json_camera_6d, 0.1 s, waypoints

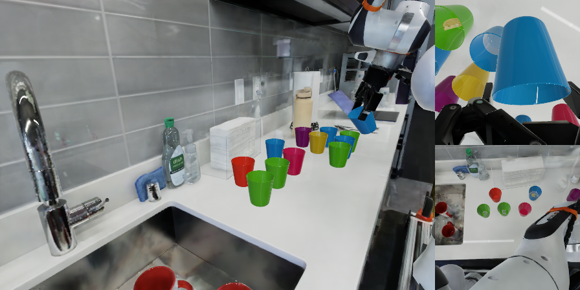R 498 -106 846, -15 84 52, -22 49 -85, 78. Camera 375, -4 -95 -31
{"arm": {"position": [0.498, -0.106, 0.846], "rotation": [0.965, 0.239, -0.110, -0.217, 0.488, -0.845], "gripper": 0.078}}

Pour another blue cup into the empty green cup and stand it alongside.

{"arm": {"position": [0.499, -0.105, 0.848], "rotation": [0.963, 0.243, -0.118, -0.227, 0.488, -0.843], "gripper": 0.037}}
